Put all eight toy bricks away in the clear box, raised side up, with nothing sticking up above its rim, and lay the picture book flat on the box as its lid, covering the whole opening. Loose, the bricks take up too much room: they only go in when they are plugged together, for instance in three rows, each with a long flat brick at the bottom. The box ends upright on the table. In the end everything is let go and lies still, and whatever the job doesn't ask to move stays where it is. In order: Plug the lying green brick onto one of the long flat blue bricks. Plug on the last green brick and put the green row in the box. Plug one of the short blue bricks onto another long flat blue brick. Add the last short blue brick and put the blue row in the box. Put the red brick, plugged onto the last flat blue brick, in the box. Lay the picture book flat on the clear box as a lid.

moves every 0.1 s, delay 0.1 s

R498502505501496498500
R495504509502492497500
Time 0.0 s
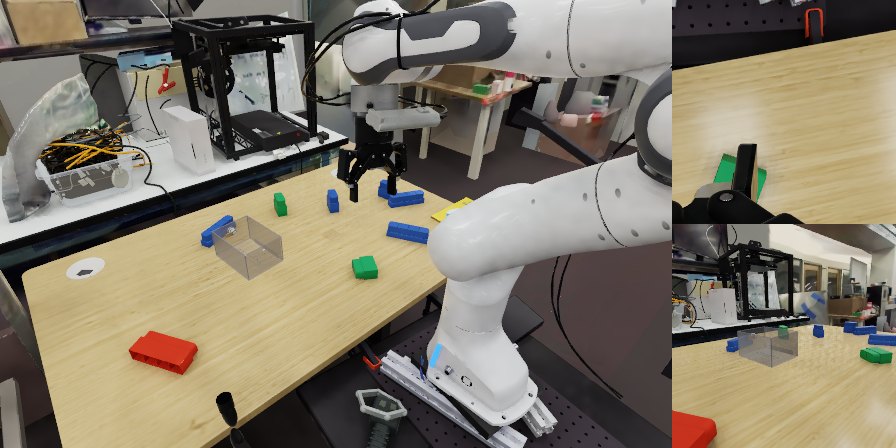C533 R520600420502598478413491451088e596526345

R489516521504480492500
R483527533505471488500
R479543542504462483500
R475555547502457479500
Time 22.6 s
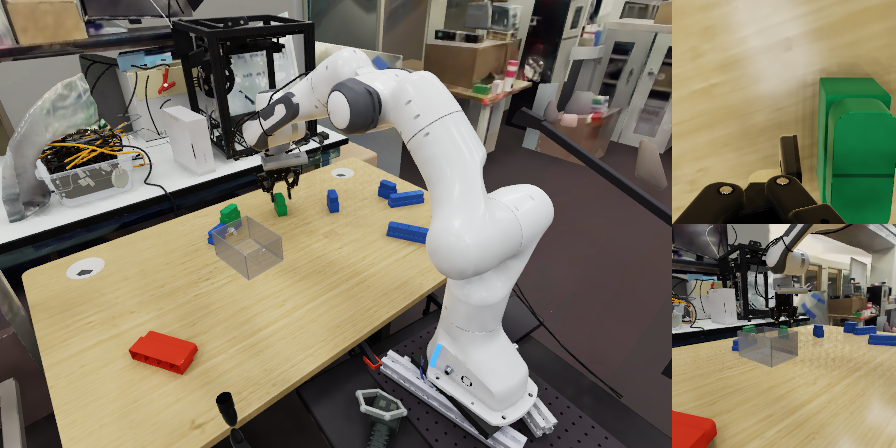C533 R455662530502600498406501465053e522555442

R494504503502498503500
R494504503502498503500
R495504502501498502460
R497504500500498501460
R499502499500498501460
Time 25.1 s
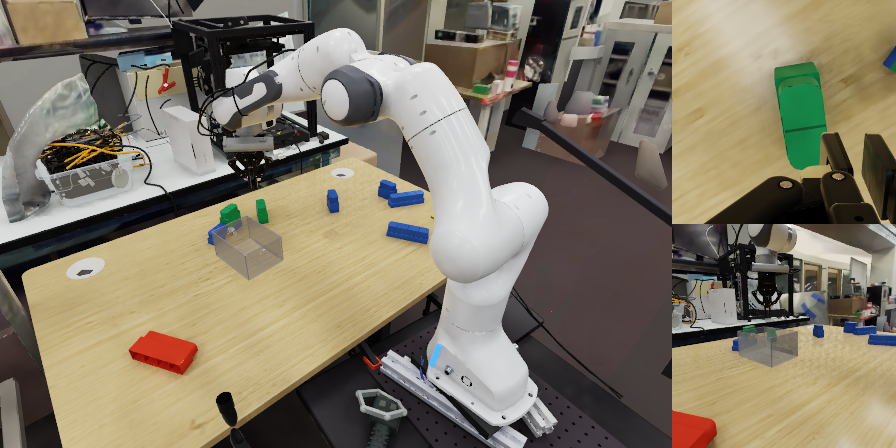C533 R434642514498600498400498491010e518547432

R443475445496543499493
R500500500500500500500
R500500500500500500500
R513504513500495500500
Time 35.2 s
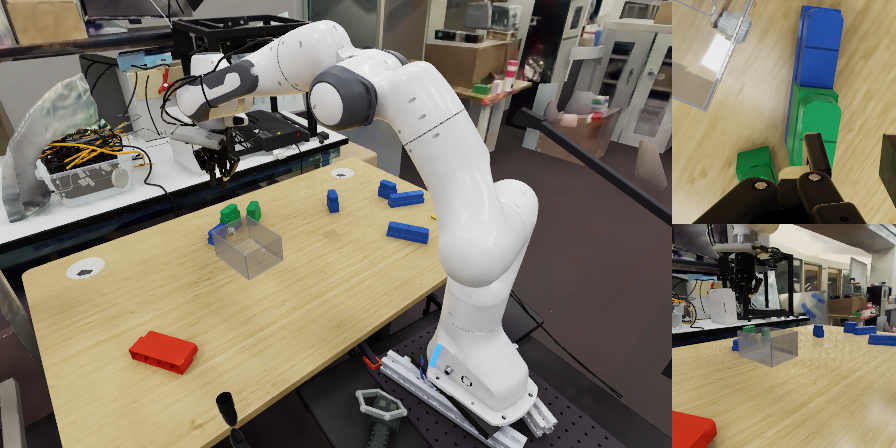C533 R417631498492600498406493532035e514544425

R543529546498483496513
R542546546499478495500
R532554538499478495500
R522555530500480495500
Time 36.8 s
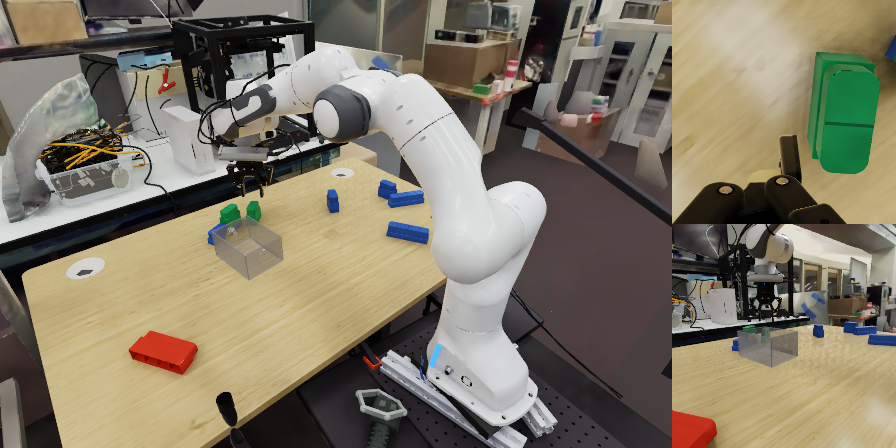C533 R435652518499600496400499502053e515555436

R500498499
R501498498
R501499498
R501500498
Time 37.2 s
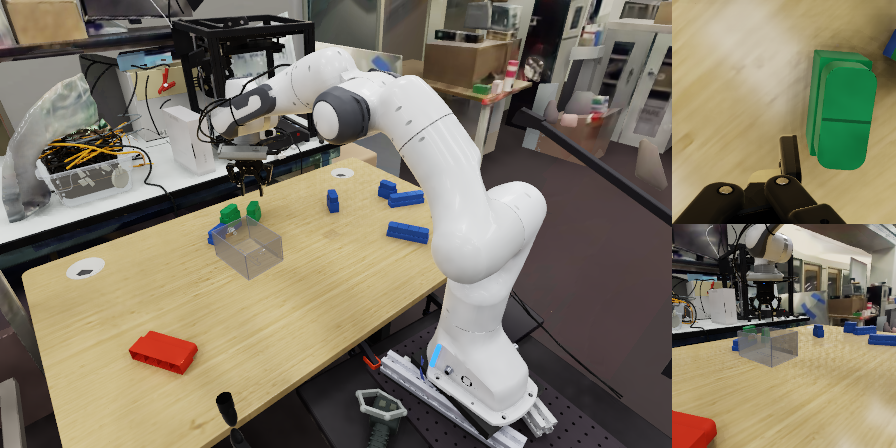C533 R434651518499600495400499502053e515556436

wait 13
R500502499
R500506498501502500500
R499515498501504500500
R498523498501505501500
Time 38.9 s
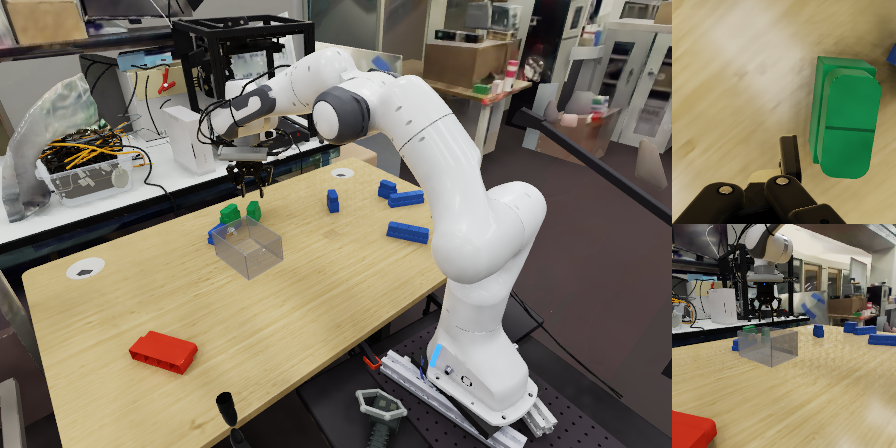C533 R435652517500600494400500502053e515556436

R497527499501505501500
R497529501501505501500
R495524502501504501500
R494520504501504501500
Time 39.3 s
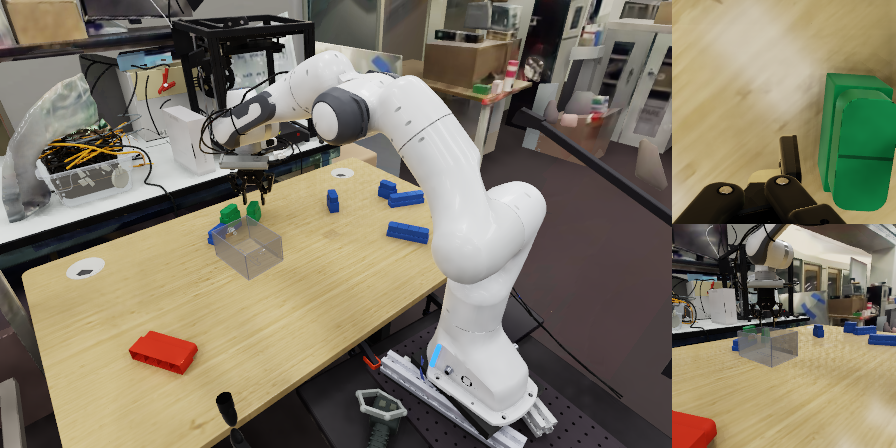C533 R436658515501600494400501504053e514556436

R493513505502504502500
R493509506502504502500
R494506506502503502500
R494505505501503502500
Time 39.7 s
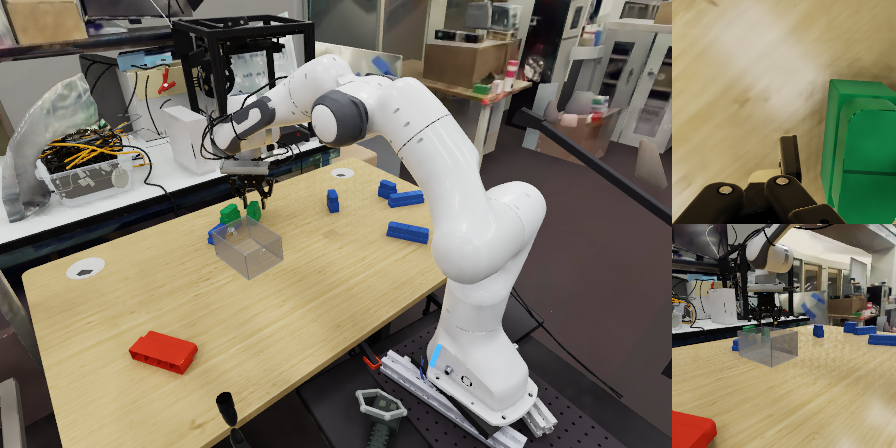C533 R436661515501600494400501504053e514558436

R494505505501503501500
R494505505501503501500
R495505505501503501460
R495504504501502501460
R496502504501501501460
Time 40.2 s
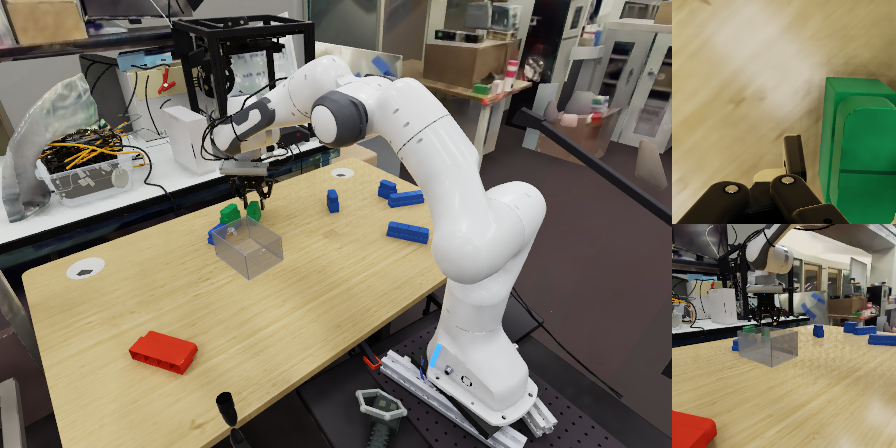C533 R435662516500600495400500506044e514558436

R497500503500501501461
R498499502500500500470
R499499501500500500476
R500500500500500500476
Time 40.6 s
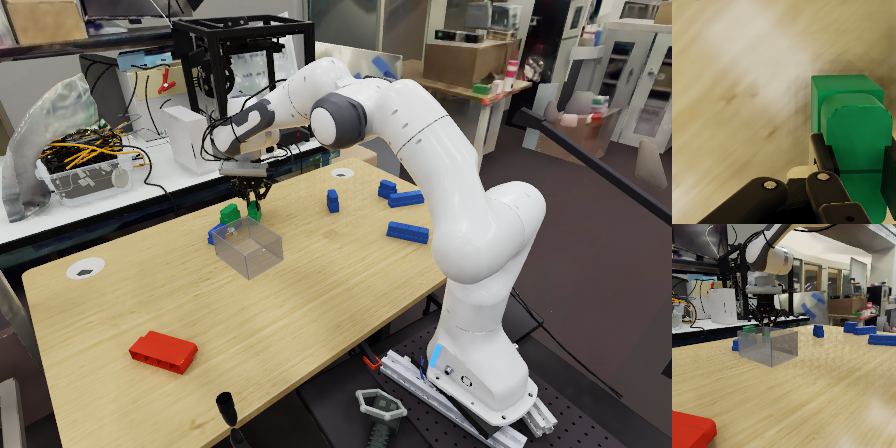C533 R434663517499600496400499507024e513559436

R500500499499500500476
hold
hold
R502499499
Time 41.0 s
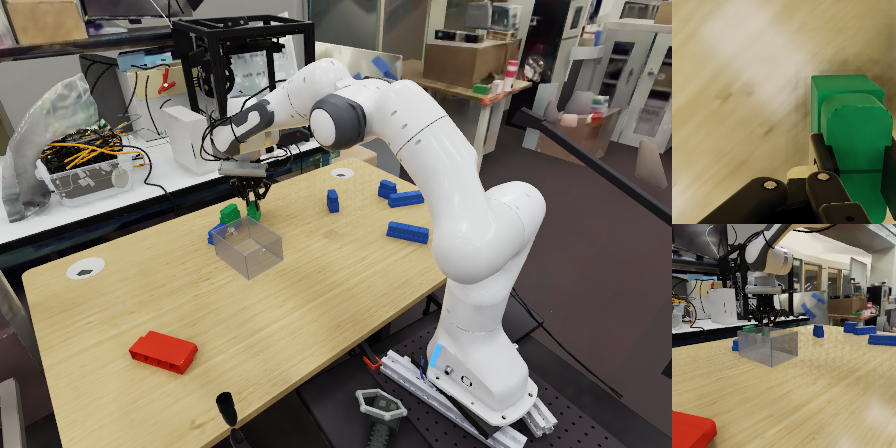C533 R434663517499600496400499507024e513559436

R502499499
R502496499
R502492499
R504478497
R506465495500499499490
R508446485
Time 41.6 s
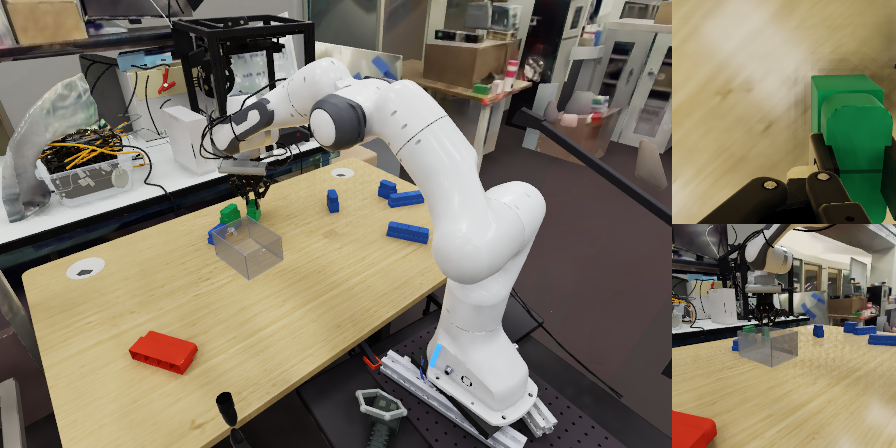C533 R434661517499600496400499507024e513558436

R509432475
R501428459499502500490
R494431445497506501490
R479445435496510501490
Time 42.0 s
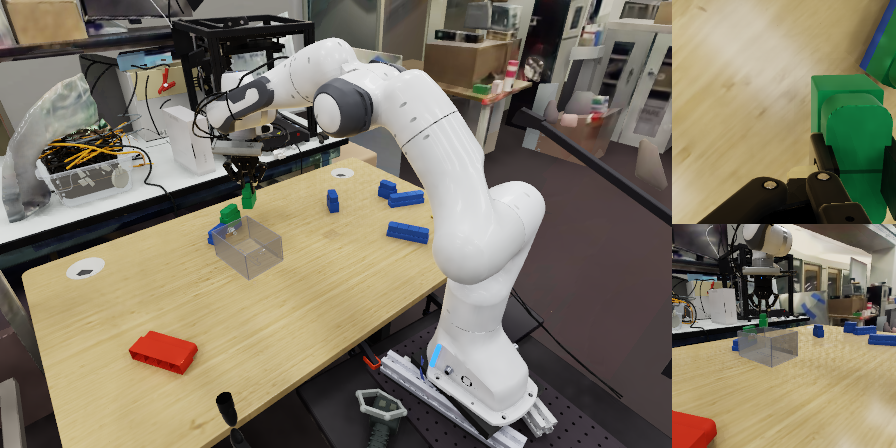C533 R432643513497600496400498508024e515551432

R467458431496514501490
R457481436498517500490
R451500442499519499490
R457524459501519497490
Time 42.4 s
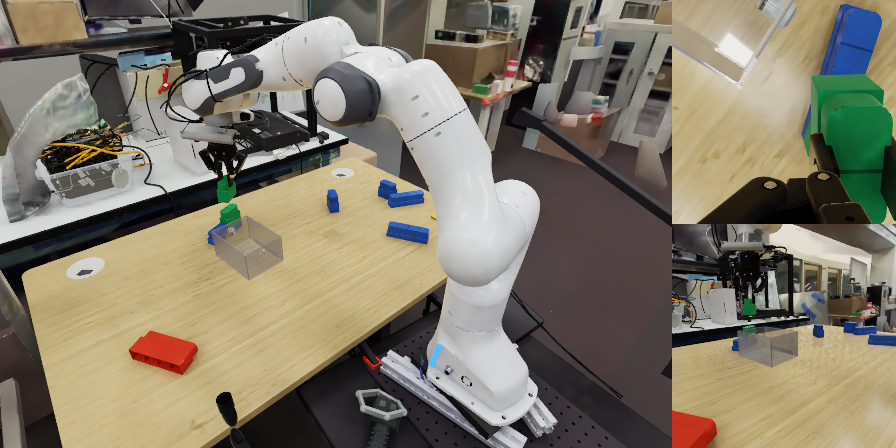C533 R419631495495600494402496521024e514544424

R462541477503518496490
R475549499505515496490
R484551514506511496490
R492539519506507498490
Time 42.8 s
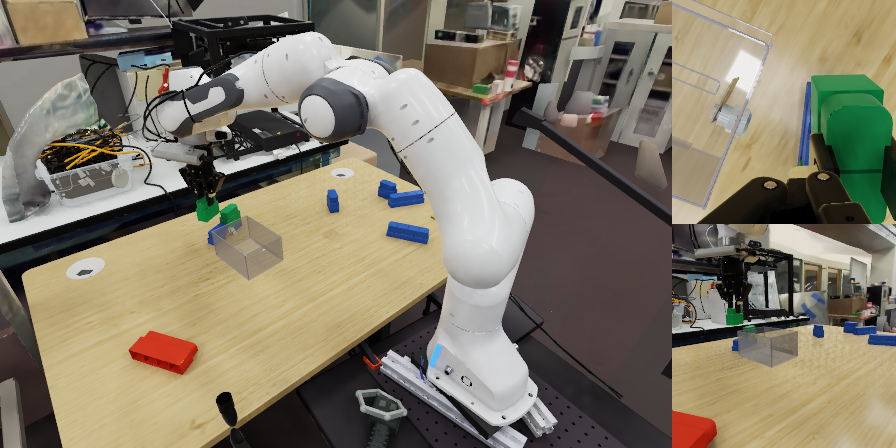C533 R409641484498600494407500537024e508549421

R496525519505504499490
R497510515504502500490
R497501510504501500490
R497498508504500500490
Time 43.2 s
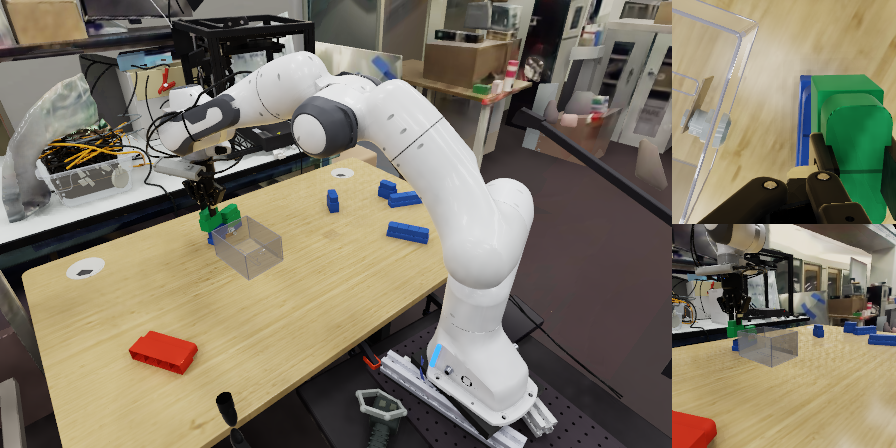C533 R408649488500600496409501541024e505555423

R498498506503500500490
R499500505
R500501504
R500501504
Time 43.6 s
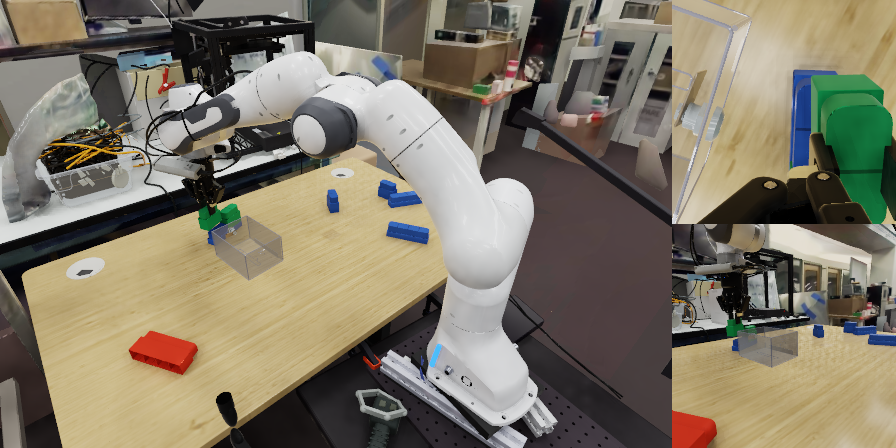C533 R408649489500600497409501541024e504556423

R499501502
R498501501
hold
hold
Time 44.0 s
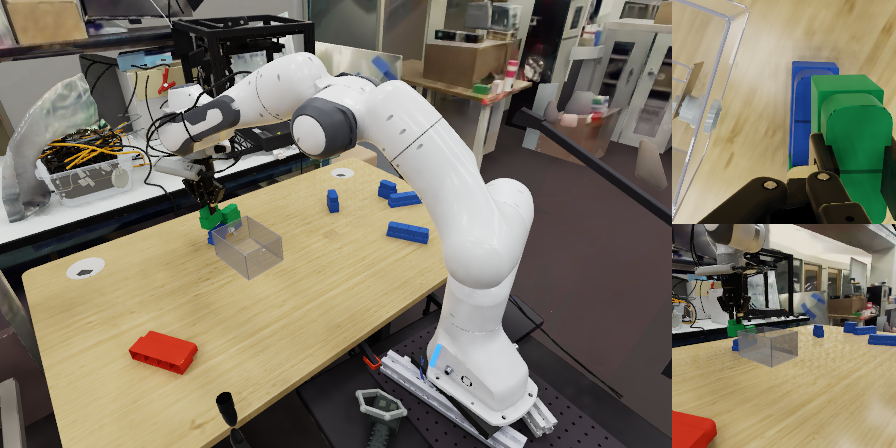C533 R408649489500600499409501541024e504556423

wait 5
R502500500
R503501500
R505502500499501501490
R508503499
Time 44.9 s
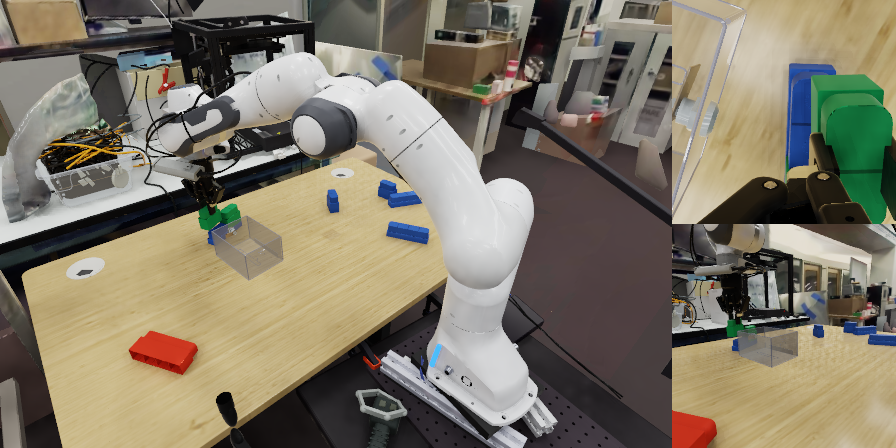C533 R408649489500600499409500541024e504556423

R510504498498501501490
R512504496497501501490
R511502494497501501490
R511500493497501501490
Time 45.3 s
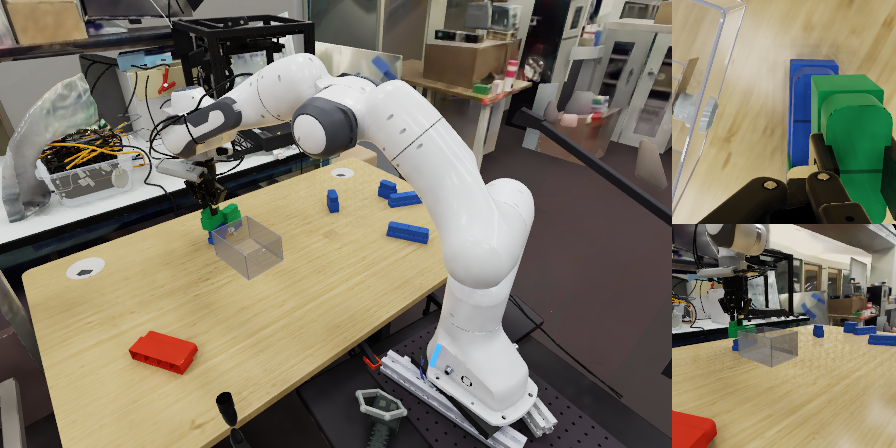C533 R409651491499600499409500542024e505556423

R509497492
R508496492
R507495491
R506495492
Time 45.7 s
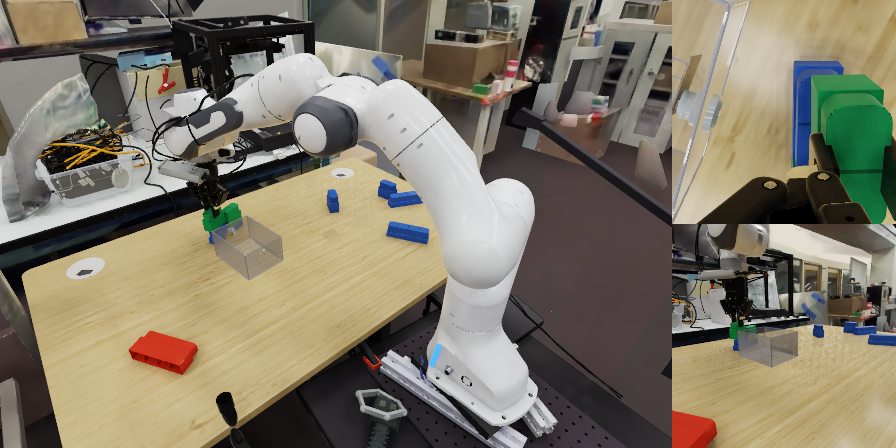C533 R410652491499600499409500542024e505556424

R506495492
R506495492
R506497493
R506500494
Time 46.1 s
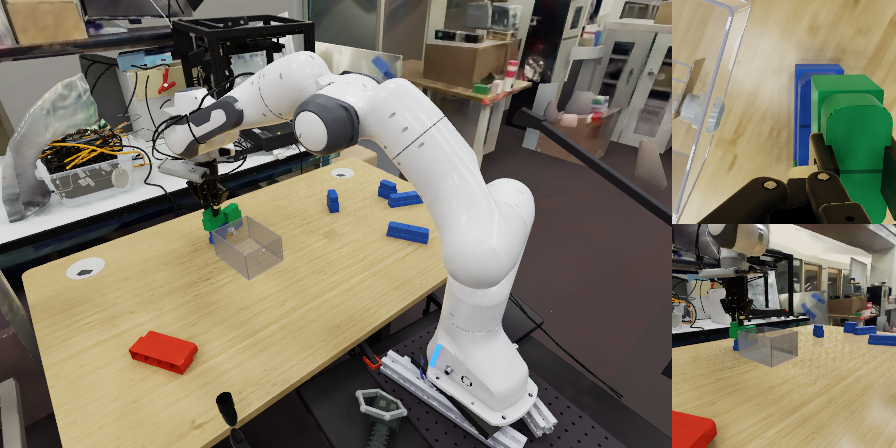C533 R410651490498600498410499543024e506554423

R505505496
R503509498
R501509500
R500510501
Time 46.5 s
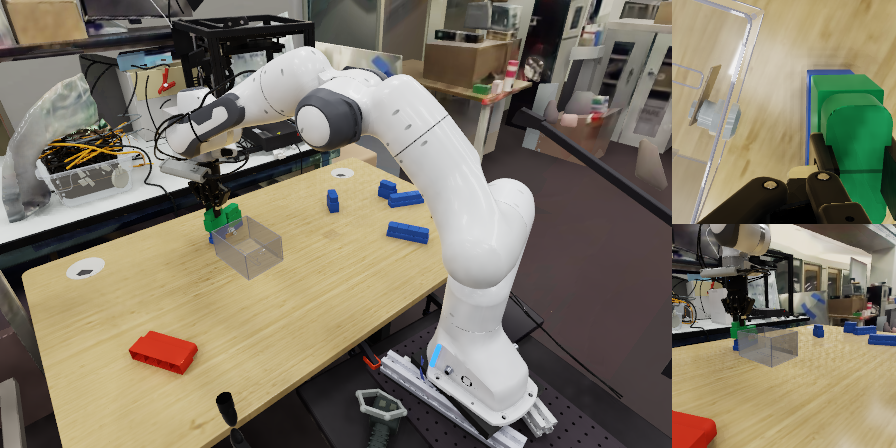C533 R411651489498600497410500544024e506552423

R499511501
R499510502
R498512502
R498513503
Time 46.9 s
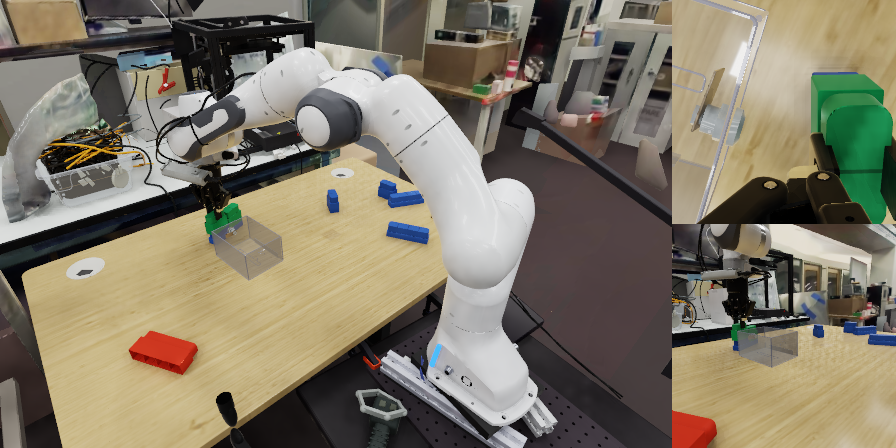C533 R412653488498600496410500544024e506552423

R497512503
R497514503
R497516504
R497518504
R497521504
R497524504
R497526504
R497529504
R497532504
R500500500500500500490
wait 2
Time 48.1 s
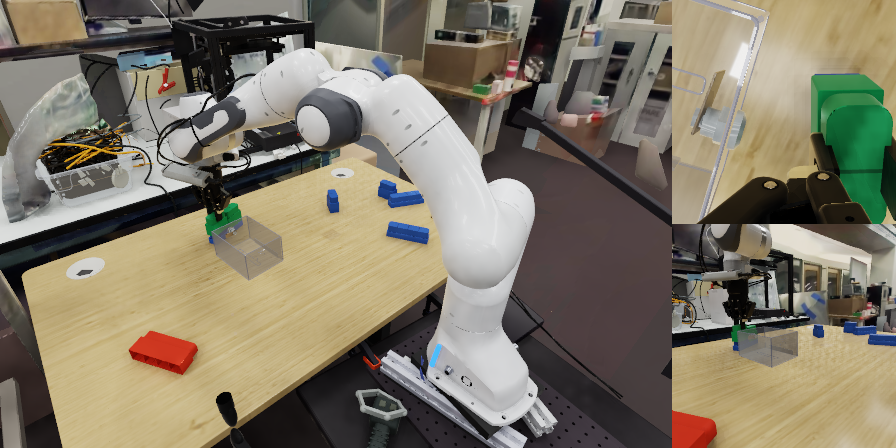C533 R412654488498600496410500544024e506552423

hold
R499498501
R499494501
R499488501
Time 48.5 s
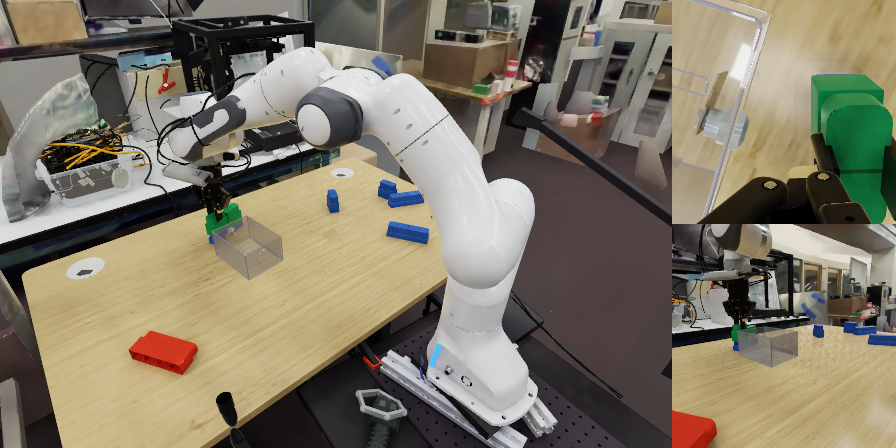C533 R412653488498600496410500544024e507552423

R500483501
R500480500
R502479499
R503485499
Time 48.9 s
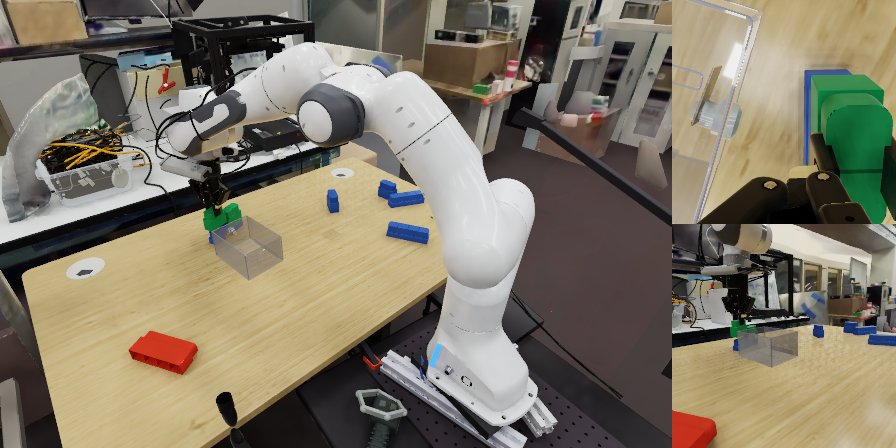C533 R411649489496600497410498544024e507550422

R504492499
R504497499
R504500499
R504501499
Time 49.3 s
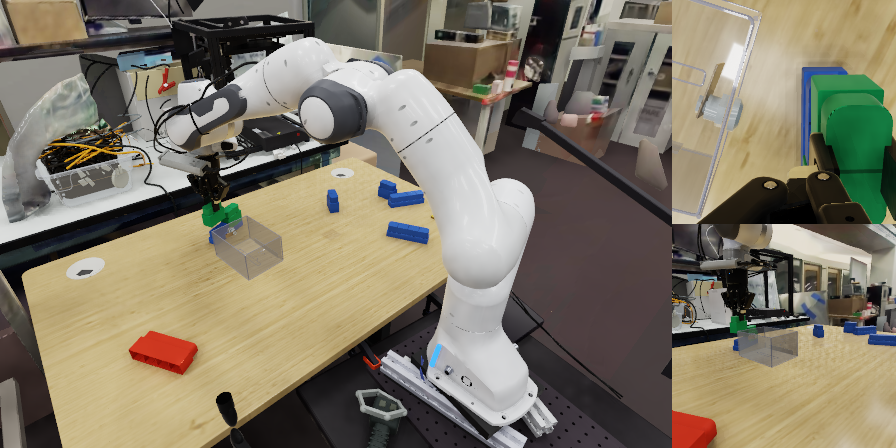C533 R411646488496600497410498544024e508549422

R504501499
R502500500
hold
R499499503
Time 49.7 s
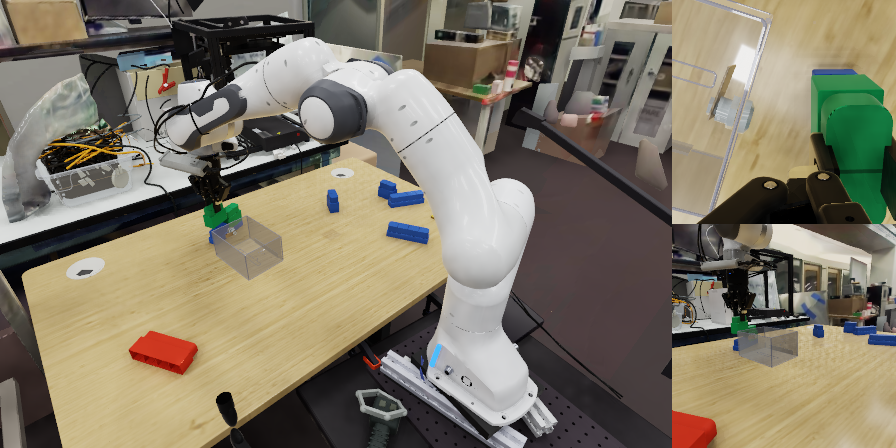C533 R413646488498600496410500544024e508549422

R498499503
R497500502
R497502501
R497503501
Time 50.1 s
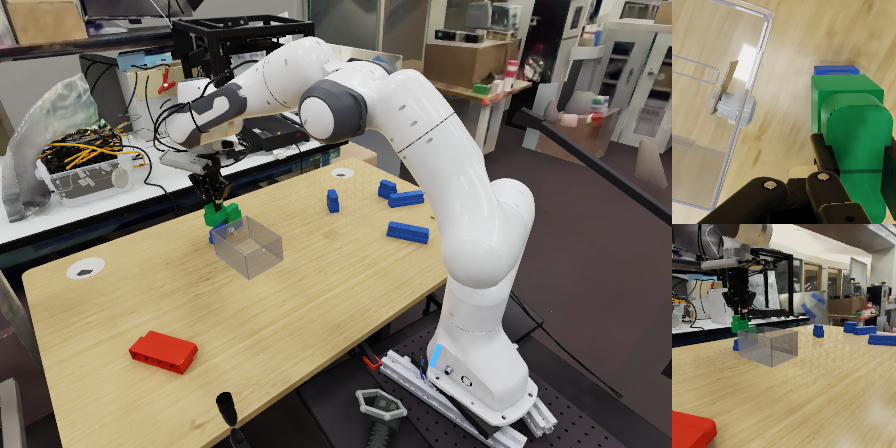C533 R413645488498600496410500544024e508549422

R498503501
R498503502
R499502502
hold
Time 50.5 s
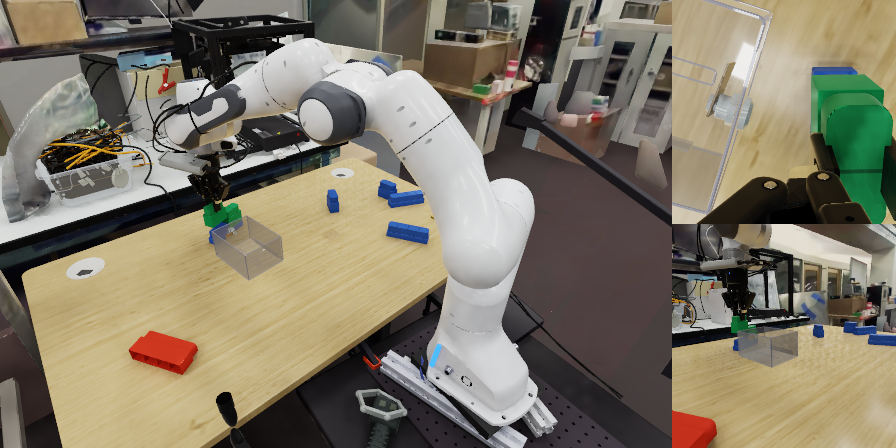C533 R412646488498600496410500544024e508549422

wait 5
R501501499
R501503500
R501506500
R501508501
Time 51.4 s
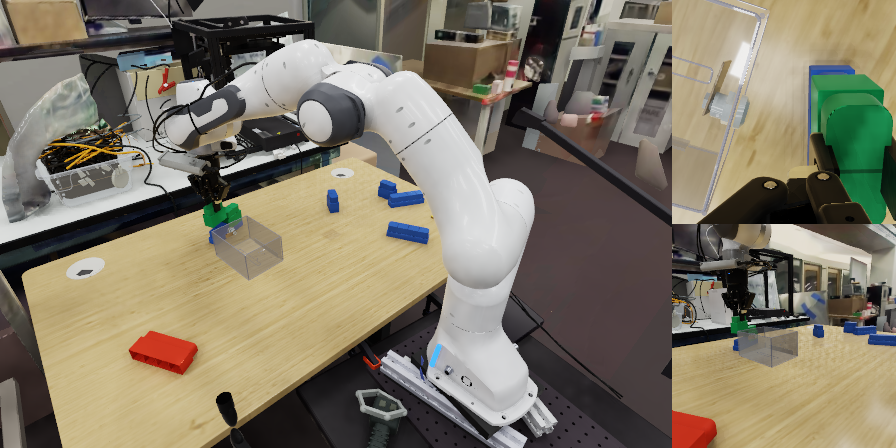C533 R412646488498600496410500544024e507550422

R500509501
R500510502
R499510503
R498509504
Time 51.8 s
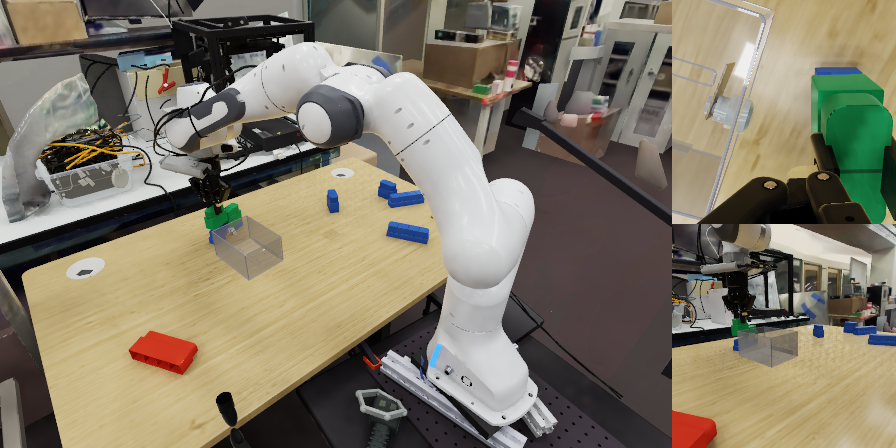C533 R413648488499600496410501544024e507551422

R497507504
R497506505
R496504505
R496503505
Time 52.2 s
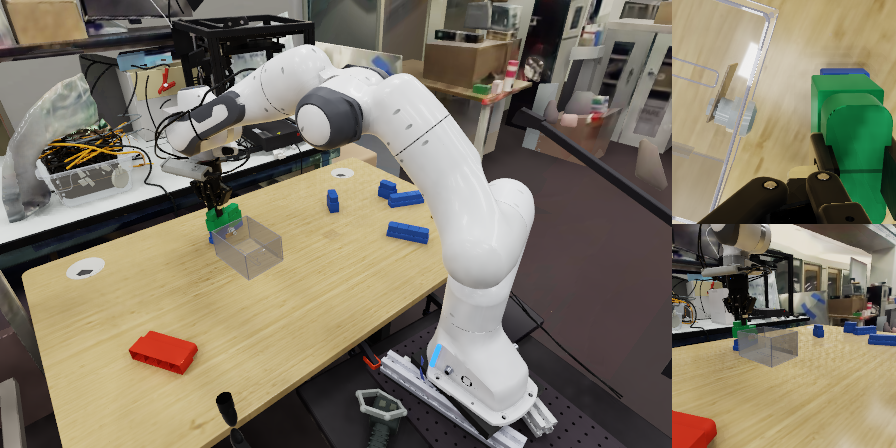C533 R413650488500600495410502544024e507552423

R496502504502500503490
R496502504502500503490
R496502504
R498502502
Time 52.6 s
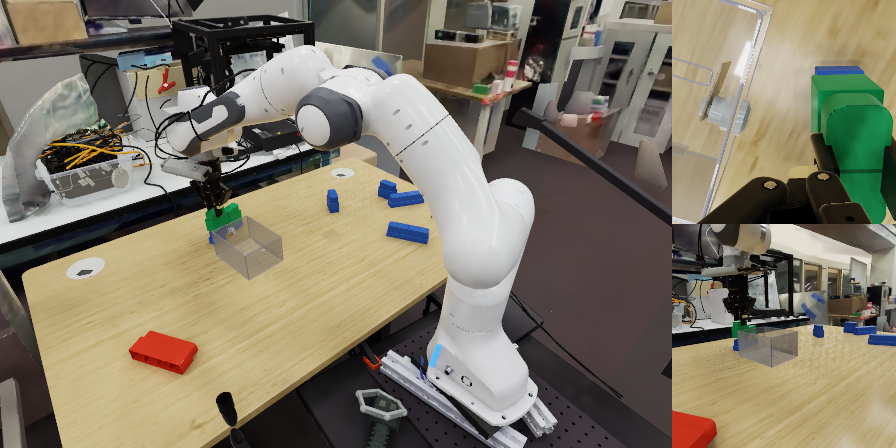C533 R412650489499600496410501544024e507552423

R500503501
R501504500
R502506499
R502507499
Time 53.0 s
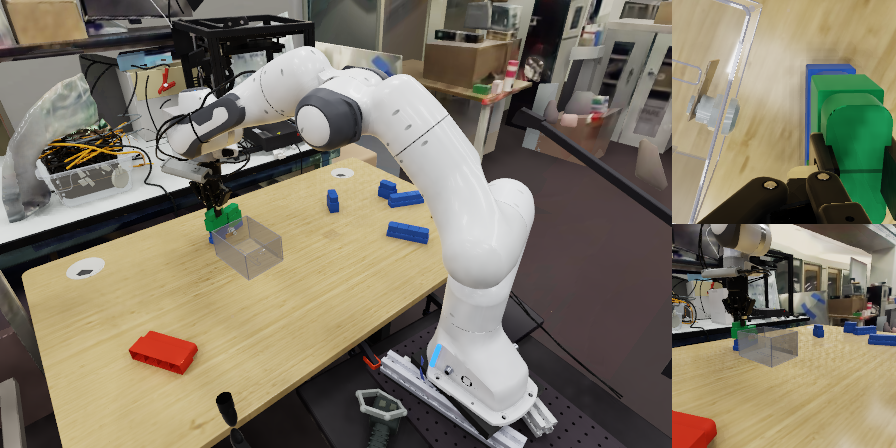C533 R412651490498600497410499544024e506552423

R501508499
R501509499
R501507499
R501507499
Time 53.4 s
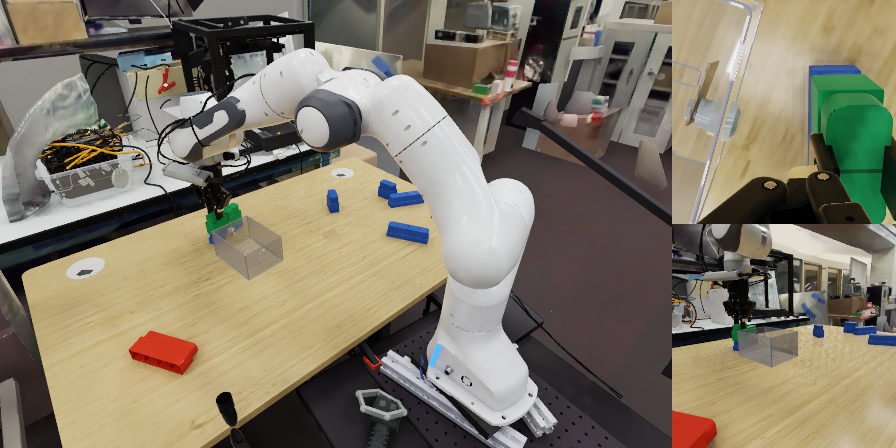C533 R412654490498600498410499545024e506553423

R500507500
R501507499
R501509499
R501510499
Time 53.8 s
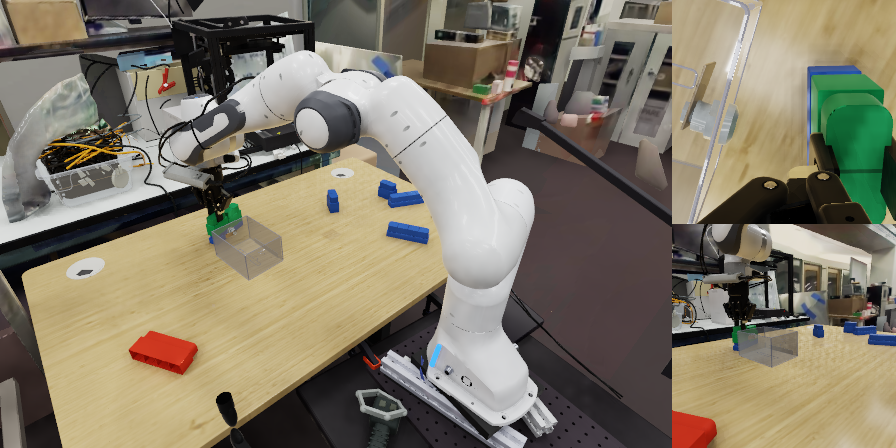C533 R412656490498600498410499545024e506553423

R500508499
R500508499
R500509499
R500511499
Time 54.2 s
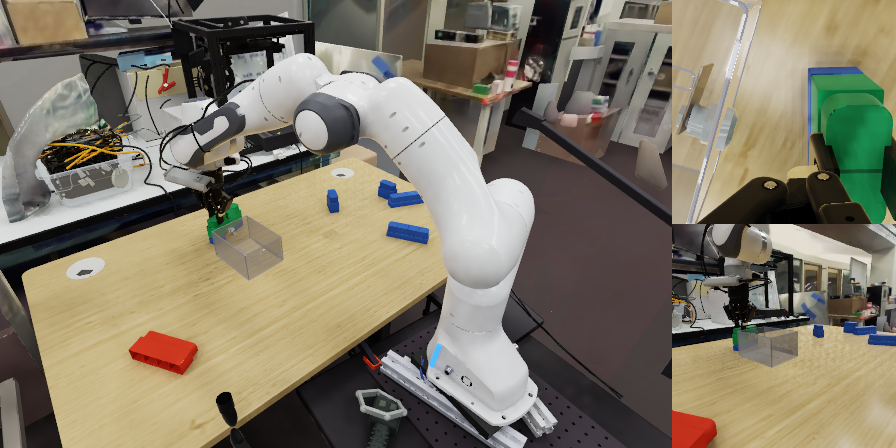C533 R412657490498600498411499545024e506554423

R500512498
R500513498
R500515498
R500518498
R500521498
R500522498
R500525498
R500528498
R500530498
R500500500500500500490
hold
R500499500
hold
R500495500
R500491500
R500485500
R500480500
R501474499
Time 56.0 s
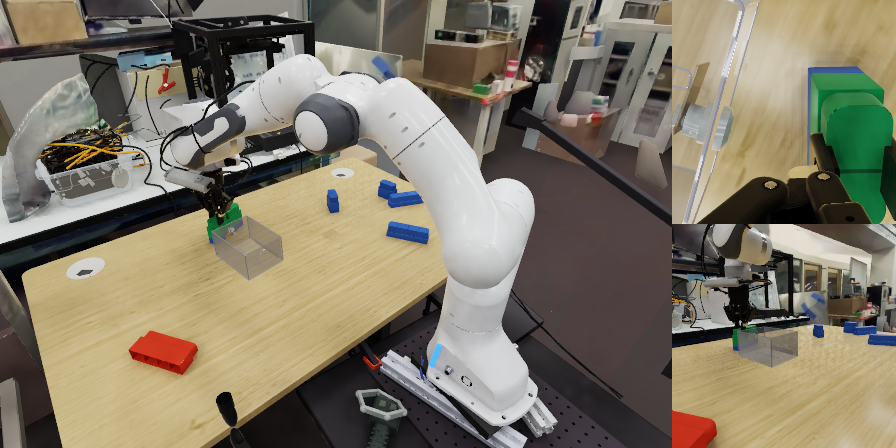C533 R412657490497600498411498545024e506554423

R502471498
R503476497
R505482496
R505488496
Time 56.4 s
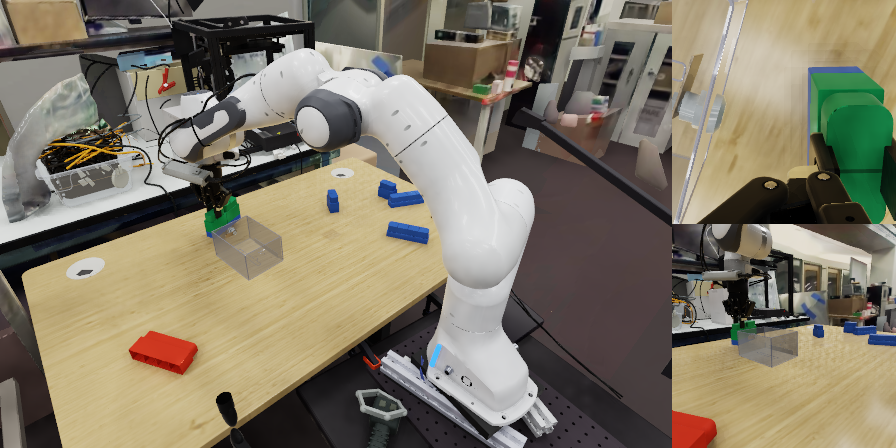C533 R411652491496600499411496545024e506553423

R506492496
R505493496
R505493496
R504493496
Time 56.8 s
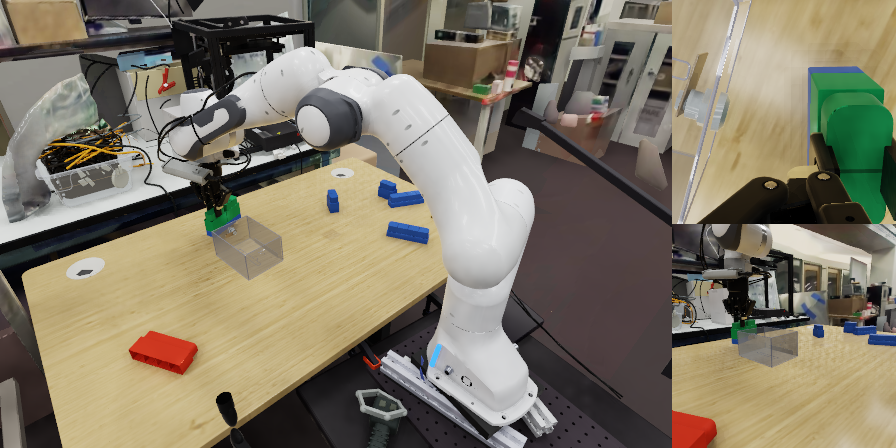C533 R412652491496600499411497545024e507552423

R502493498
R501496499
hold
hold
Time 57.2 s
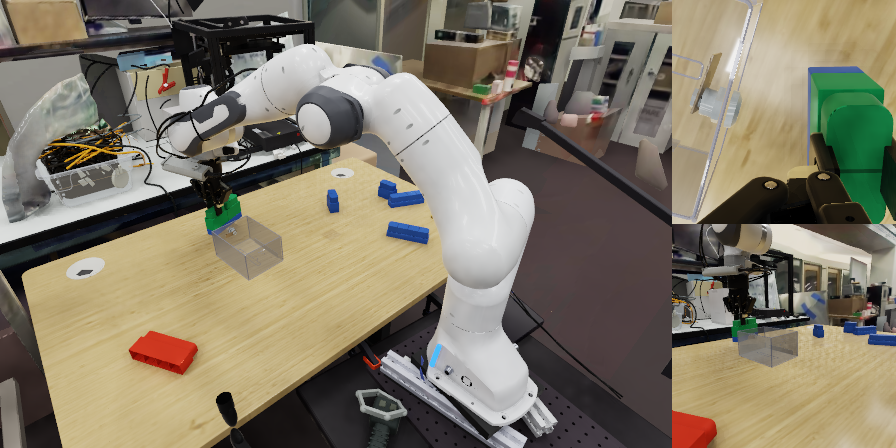C533 R412650490498600498411499545024e507551422

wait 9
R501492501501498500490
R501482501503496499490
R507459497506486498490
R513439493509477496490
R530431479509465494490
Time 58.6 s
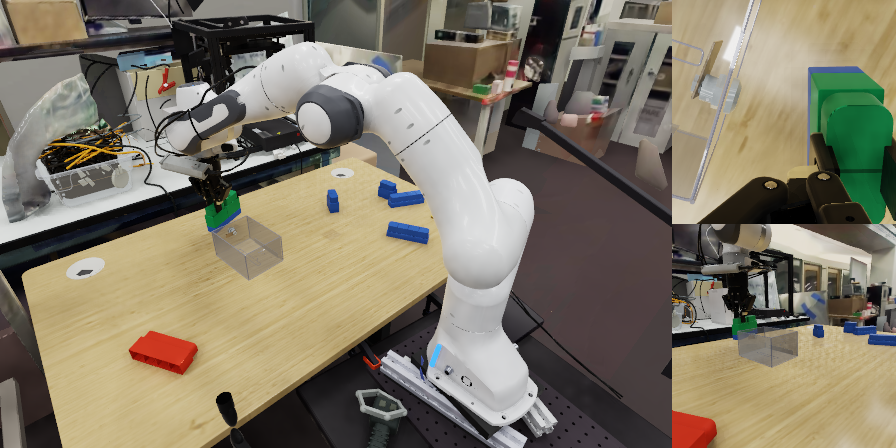C533 R412646491499600502408498539024e508549421

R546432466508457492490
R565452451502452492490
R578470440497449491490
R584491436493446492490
